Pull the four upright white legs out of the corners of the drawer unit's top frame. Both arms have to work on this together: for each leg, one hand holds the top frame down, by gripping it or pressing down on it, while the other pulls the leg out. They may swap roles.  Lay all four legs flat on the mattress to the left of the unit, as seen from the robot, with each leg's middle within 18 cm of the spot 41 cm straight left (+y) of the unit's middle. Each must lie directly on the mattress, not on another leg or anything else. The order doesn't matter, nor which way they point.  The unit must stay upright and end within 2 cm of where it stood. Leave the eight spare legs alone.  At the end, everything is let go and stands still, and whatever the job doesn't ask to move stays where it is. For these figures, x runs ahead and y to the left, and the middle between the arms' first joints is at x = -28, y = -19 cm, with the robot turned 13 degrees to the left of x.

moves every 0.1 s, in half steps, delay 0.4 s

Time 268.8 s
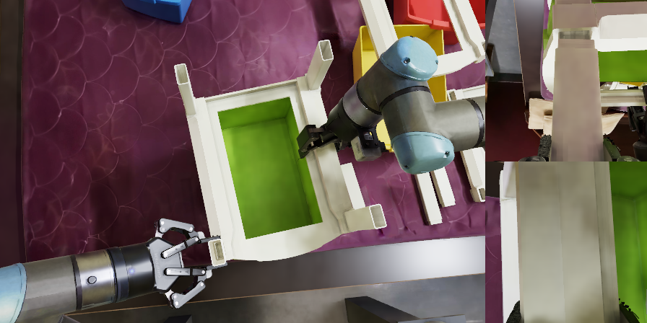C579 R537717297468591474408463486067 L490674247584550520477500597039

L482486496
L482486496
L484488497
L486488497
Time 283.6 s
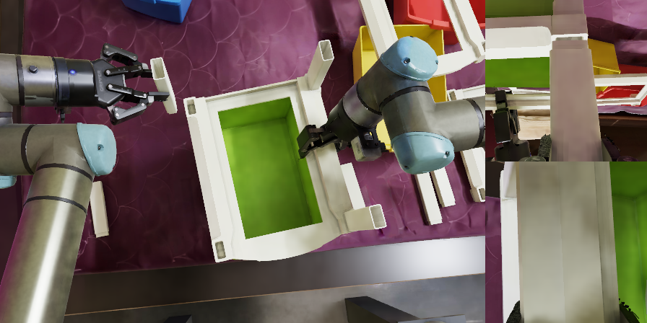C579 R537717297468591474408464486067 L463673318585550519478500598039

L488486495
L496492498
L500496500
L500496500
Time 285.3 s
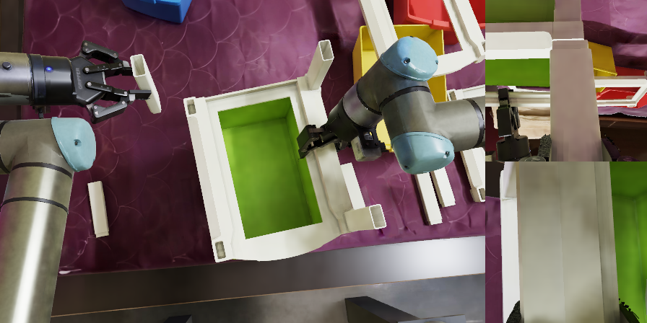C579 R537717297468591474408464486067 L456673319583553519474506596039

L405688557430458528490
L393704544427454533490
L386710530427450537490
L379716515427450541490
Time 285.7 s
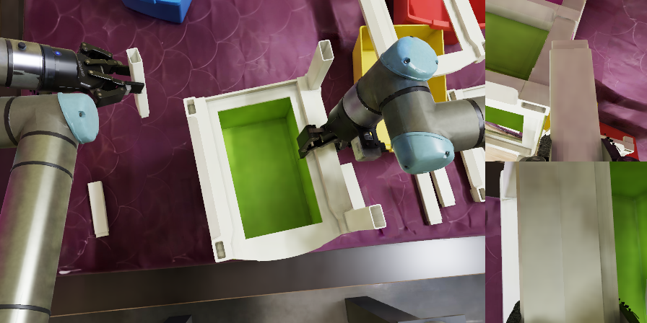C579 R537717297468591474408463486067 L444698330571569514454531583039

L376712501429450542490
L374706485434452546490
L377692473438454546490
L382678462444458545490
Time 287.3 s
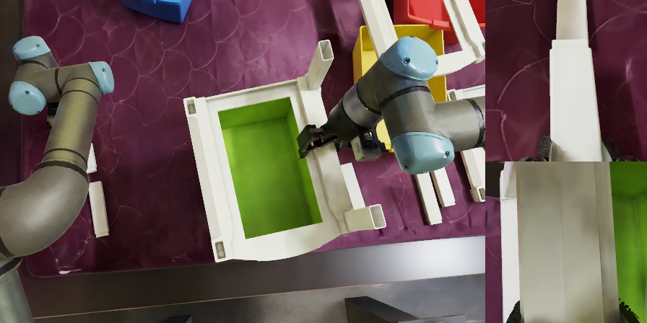C579 R537717297468591474408463486067 L382797322512587452403500477039

hold
hold
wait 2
L500512500
L500524500
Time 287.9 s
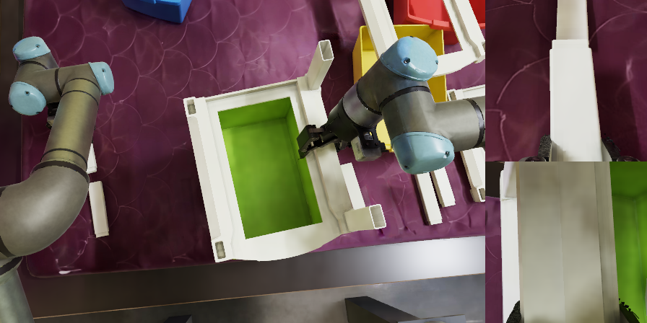C579 R537717297468591474408463486067 L382797322512587451403500477039

L500532500
L500528502
L500516502
L500512502
L500512502
L500512500500500500527
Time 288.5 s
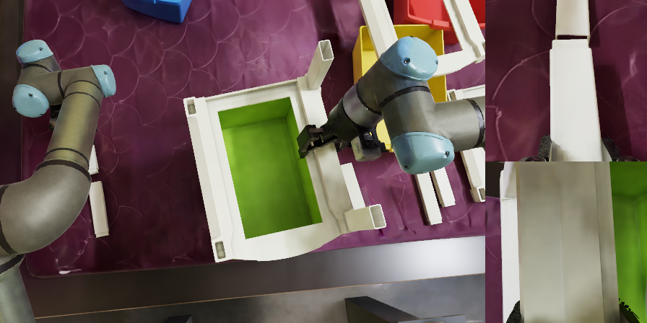C579 R537717297468591474408463486067 L382802322512587451403500477039

L500508502500500500527
L500504500500500500527
L500502500500500500517
L500492500
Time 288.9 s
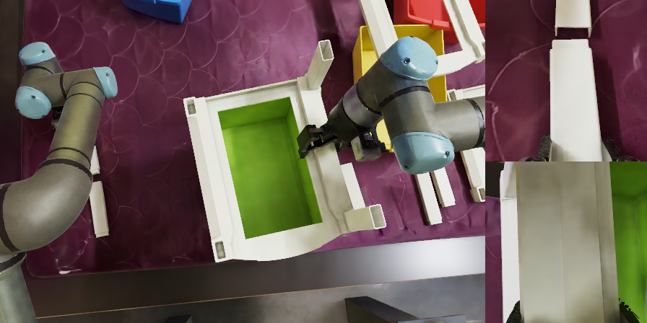C579 R537717297468591474408463486067 L382804322512587451403500477039

L500482500
L500470500
L500462502
L500462502
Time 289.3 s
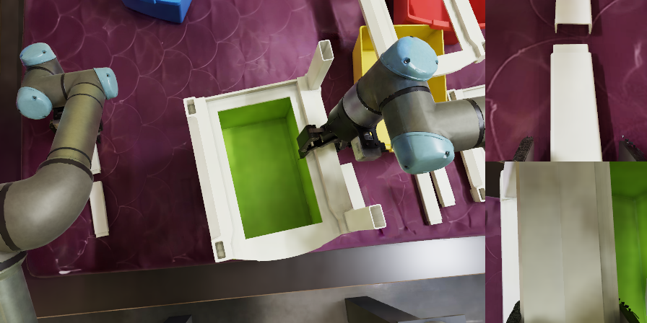C579 R537717297468591474408463486067 L382805322512587451403500477065

L500462502
L500468502
L500478502
L500490502
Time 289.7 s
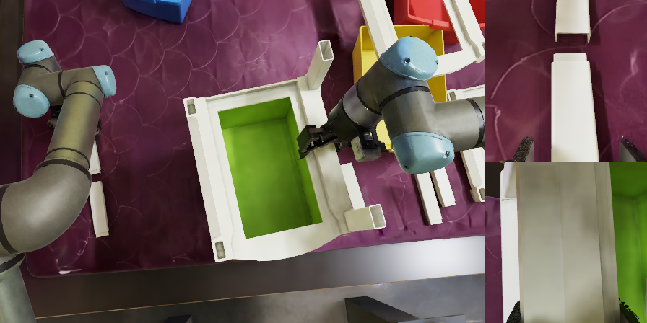C579 R537717297468591474408463486067 L382800322512586451403500477066

L500494502
L500494502
L500496502
hold
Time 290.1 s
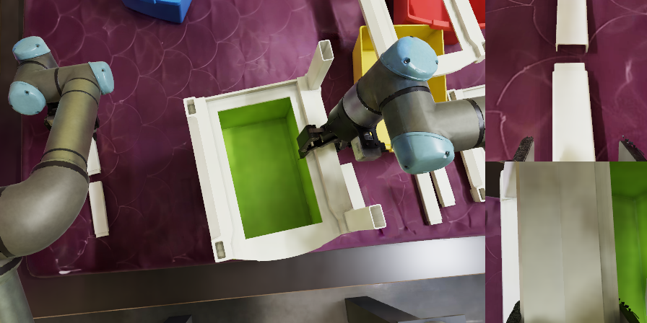C579 R537717297468591474408463486067 L382797322512586451403500477066

hold
hold
L513490511506504497500
L546462538517510488500
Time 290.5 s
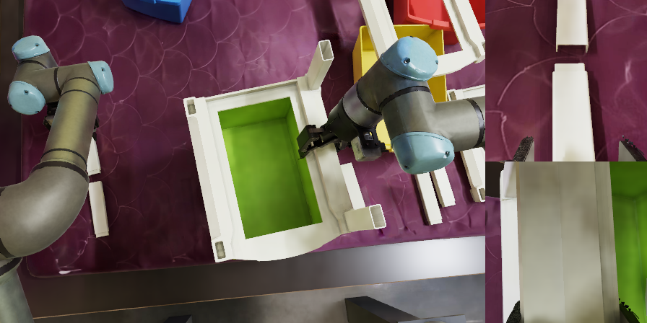C579 R537717297468591474408463486067 L382796322512587451403500476066

L599418576536522475500
L652370605553534461500
L695322619570548452500
L727280614580560447500
L655346569555542465500
L665330548557546467500
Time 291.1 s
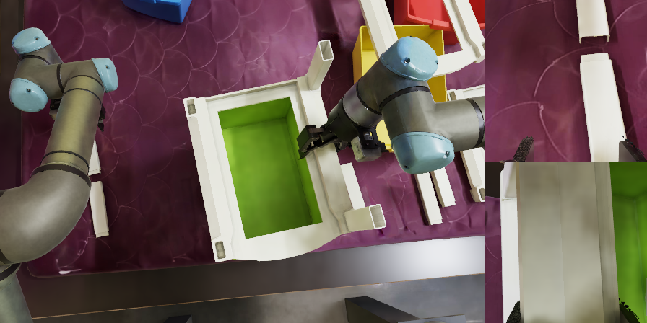C579 R537717297468591474408463486067 L397784333519592466402516489066

L685296528569554462500
L665316522559550467500
L652316497559548469500
L652314474560550471500
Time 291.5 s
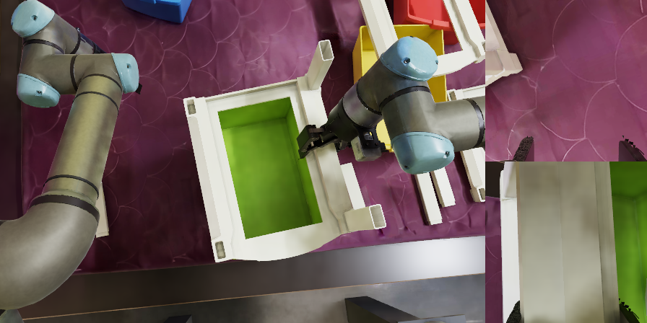C579 R537717297468591474408463486067 L428754349537593495411537527066

L634336470554544475500
L605360461544536480500
L585386458539530483500
L586382456539532483500
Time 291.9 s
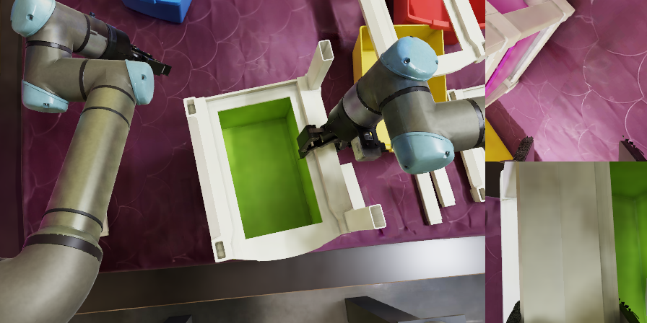C579 R537717297468591474408463486067 L461715350559579516437533570066

L538448479517514492500
L510490495504504500500
hold
hold
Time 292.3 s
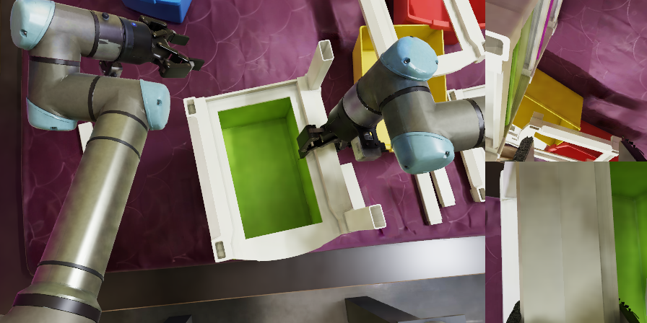C579 R537717297468591474408463486067 L478691343572566521458518589066

hold
hold
L520496498504502498500
L572486496512508495500
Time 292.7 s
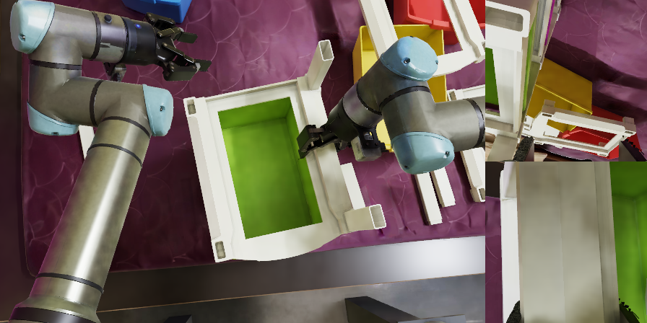C579 R537717297468591474408463486067 L479690342573565521459517590066

L637472484519516490500
L686460469527522486500
L699456452527524484500
L676460444523522484500
L619476455513514489500
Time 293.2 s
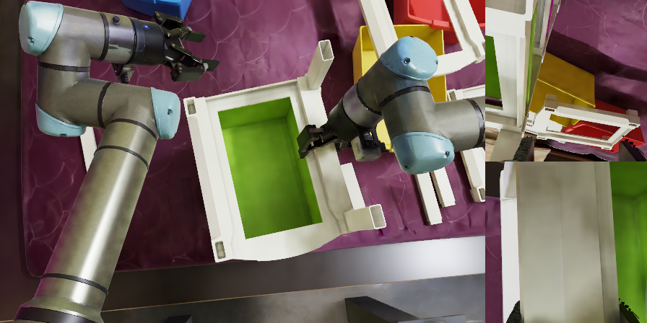C579 R537717297468591474408463486067 L490687341575562522463512592066

L554490477505506493500
L514500495
L500504500
L500504500
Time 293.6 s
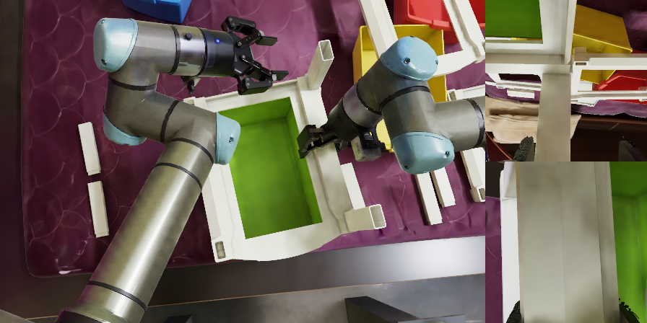C579 R537717297468591474408463486067 L522679333584551520477500597066

L500504500
L500504500
hold
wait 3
L510506501
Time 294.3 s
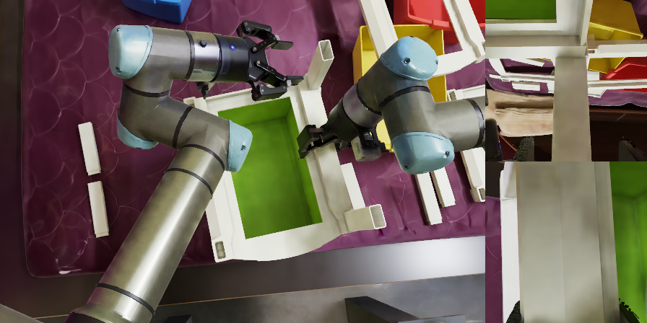C579 R537717297468591474408463486067 L524679332584550519477500597066

L520512504
L529518505
L529516505
L529516505
L527514506
L527514508
L529512505
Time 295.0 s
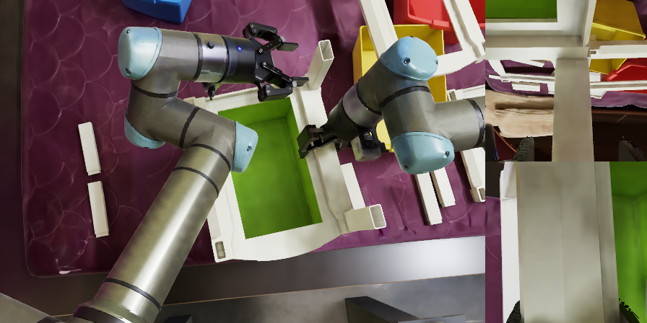C579 R537717297468591474408463486067 L528682333584550519477501597066

L531514507
L529514507
L519508506
L512504503502502500460
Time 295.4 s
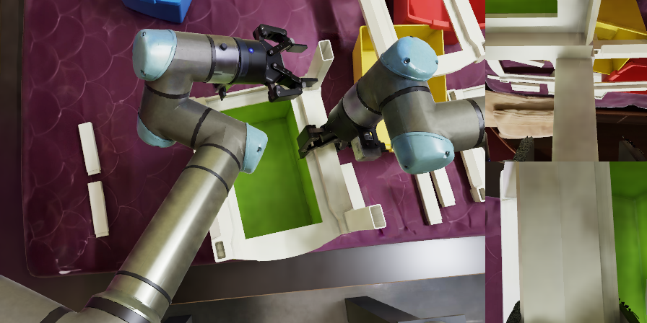C579 R537717297468591474408463486067 L532685334584550519477501597066

L508502501502502500460
L506502501502502500460
L504500502500500500476
L502498500500500500485
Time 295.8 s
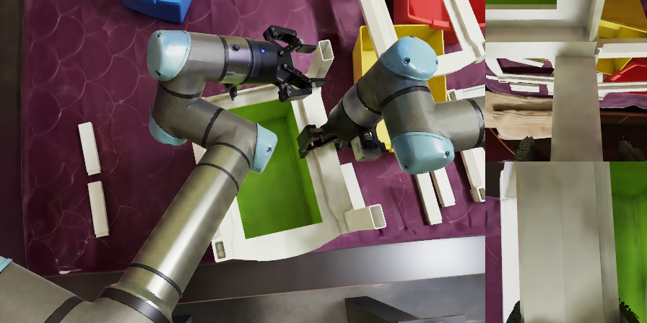C579 R537717297468591474408463486067 L536687335584550519477501597065

L502498500500500500485
L502492500500500500485
L502486500
L502474500
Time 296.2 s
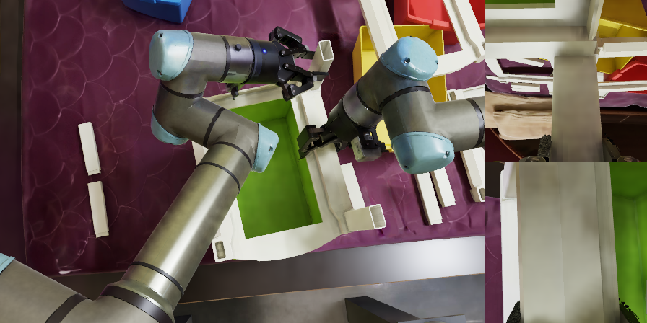C579 R537717297468591474408464486067 L537687335584550519478500598039

L502464500
L502456500
L500472500
L498470498
L494470499
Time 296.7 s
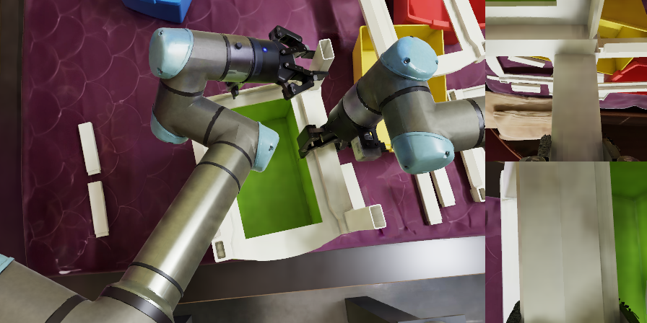C579 R537717297468591474408464486067 L537685335584550519478501598039

L490460497
L488462499
L490464497
L494476499
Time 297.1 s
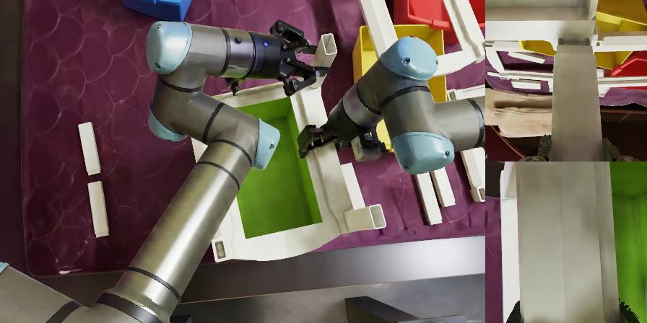C579 R537717297468591474408464486067 L537680334584550519478501598039

L496486500
L498494500
L498494500
L500496500
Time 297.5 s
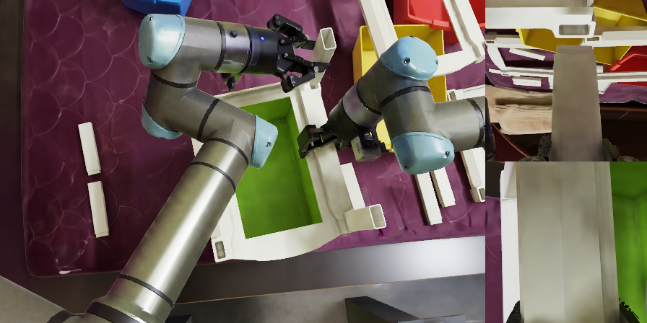C579 R537717297468591474408464486067 L535676334584550519478501598039

L500494500
L500494500
hold
hold
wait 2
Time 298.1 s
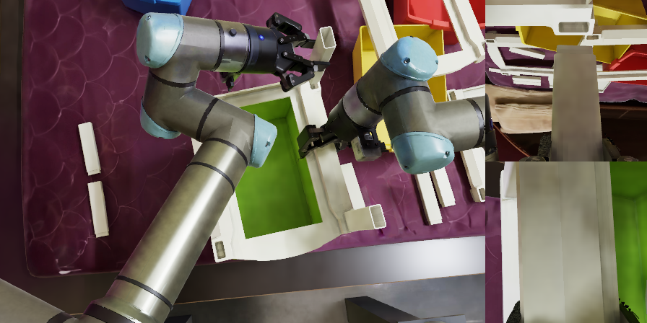C579 R537717297468591474408464486067 L535675334584550519478501598039

L492500505498498502490
L470504521492494505490
L437506540487486509490
L404510555479480514490
L379516559474474518490
L358510557470472521490
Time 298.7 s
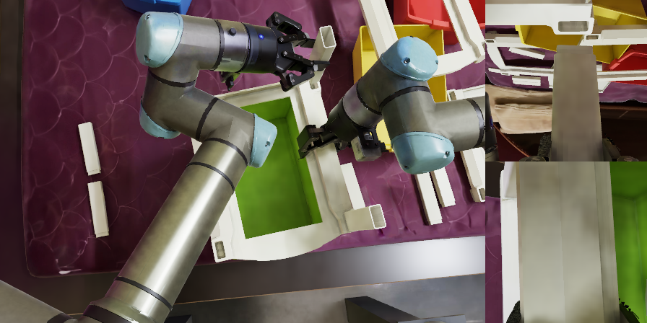C579 R537717297468591474408463486067 L533675335584551519477501597039

L345510546468470521490
L344506534468472519490
L349504519467474517490
L368502508471478515490
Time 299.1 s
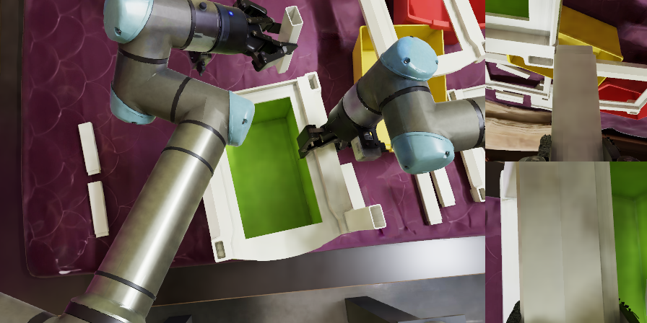C579 R537717297468591474408463486067 L513677345575563522462513592039

L396502499477482512490
L436502498487488507490
L472498498494494503490
L492500499
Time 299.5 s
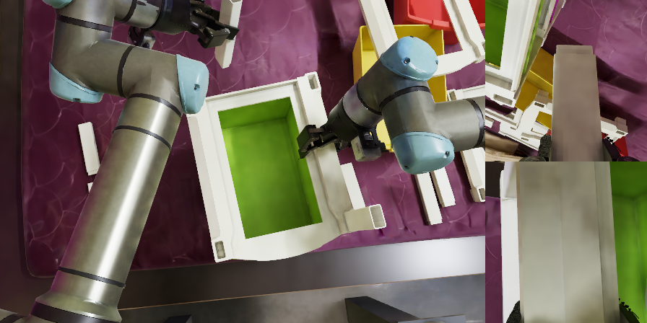C579 R537717297468591474408463486067 L486677349563575520446525580039

hold
hold
hold
hold
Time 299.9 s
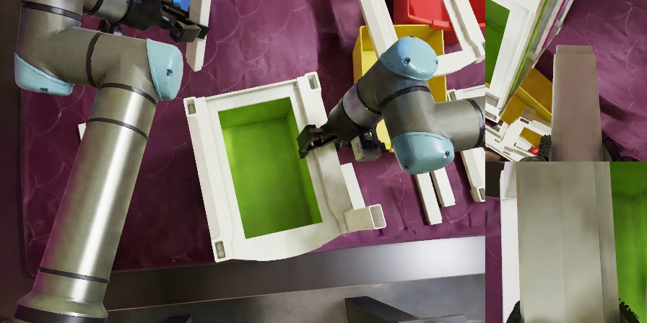C579 R537717297468591474408463486067 L478678349560578518441528576039

L485532509492494505490
L440614527473478512490
L377728543444456525490
L398686531454464520490
L365734514442454529490
L322792484429442538490
L340760482439448534490
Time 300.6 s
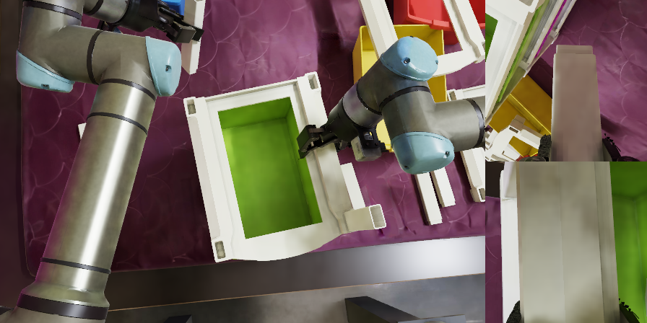C579 R537717297468591474408463486067 L469695353553584513431534564039

L333756447437450538490
L321762409433450542490
L342734418441456537490
L369690405451464534490
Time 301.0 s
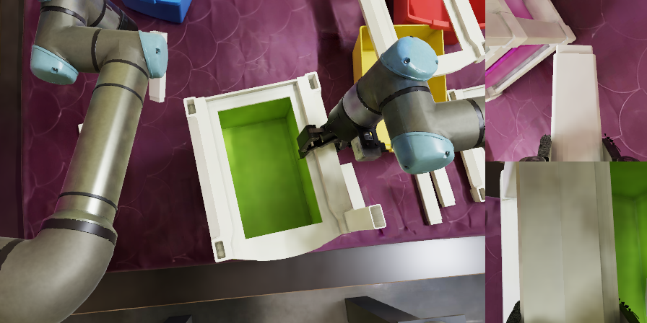C579 R537717297468591474408463486067 L440743352533594490408534521039

L391654407457472532490
L389654401456472530490
L452568452481488514490
L489520487496496502490
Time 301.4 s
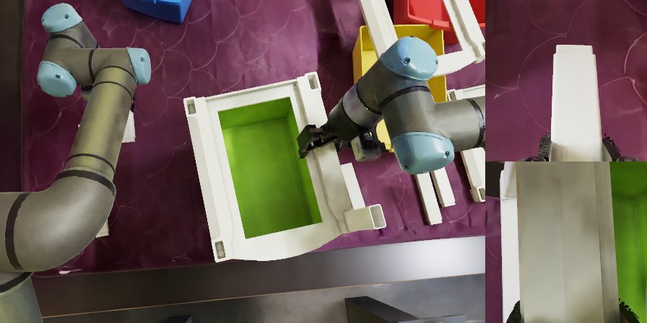C579 R537717297468591474408463486067 L416778339519592467402516491039

L500504498
hold
hold
hold
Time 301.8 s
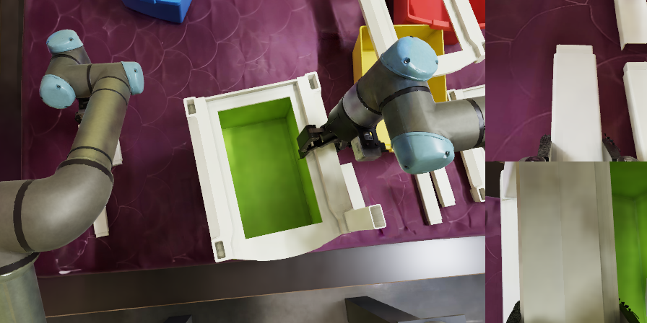C579 R537717297468591474408463486067 L402797327512587452403500477039

L500514500
L500526500
L500534500
L500532500
L500520500
L500516500
L500514500
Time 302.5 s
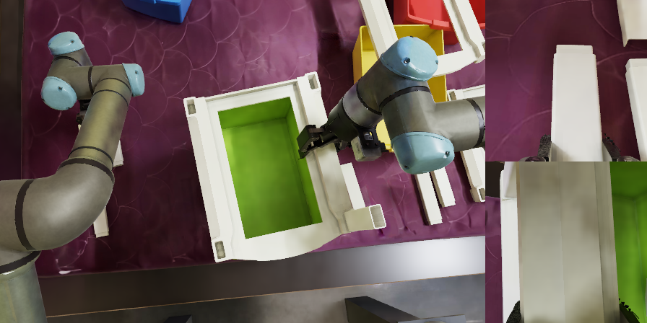C579 R537717297468591474408463486067 L402800327512587452403500477039

L500516500500500500527
L500512500500500500527
L500506500500500500527
L500504498498500500517
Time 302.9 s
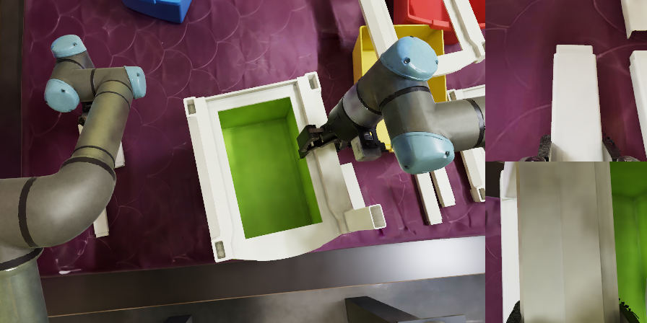C579 R537717297468591474408463486067 L402803327512587452403500477039

L500494500
L500488498
L500476500
L500466502
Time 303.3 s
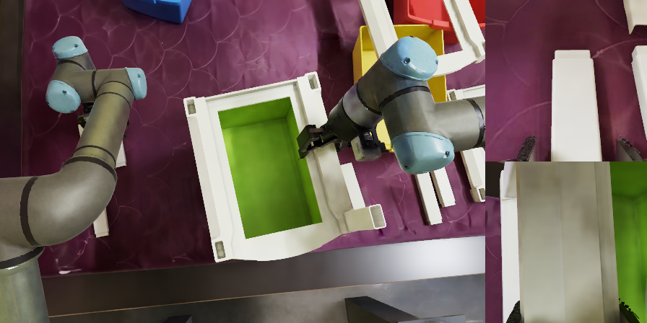C579 R537717297468591474408463486067 L402804327512587452403500477066

L500462502
L500464502
L500470500
L500482500
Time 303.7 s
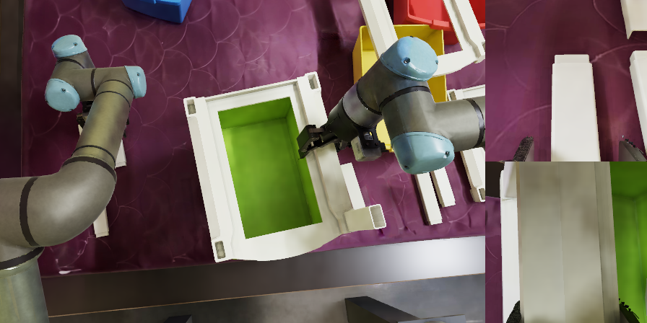C579 R537717297468591474408463486067 L402801327512586451403500477066

L500492500
hold
hold
L511482509506504497500
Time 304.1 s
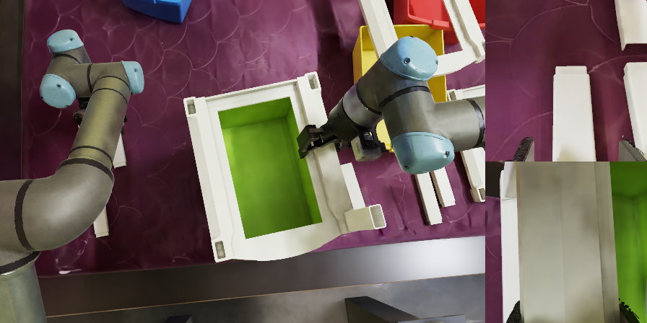C579 R537717297468591474408463486067 L402796327512586451403500477066

L543442530517512488500
L588380560532526475500
L636316580549540462500
L672260583562552454500
L621332549543538468500
